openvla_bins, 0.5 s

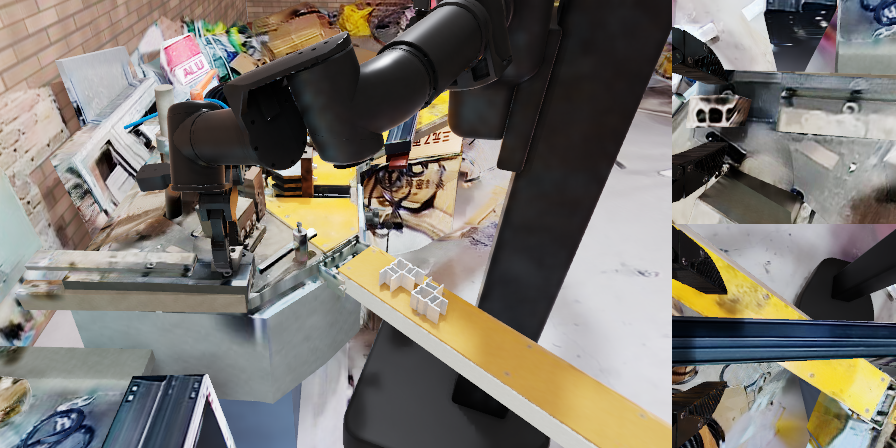R 276 -536 1555, -7 95 31, -97 -13 20, 95. L -209 61 887, -1 80 60, -4 -60 80, 66. Camera 643, 1 -80 -60

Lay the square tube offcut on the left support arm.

128 128 128 128 128 128 230 128 130 129 128 128 128 151
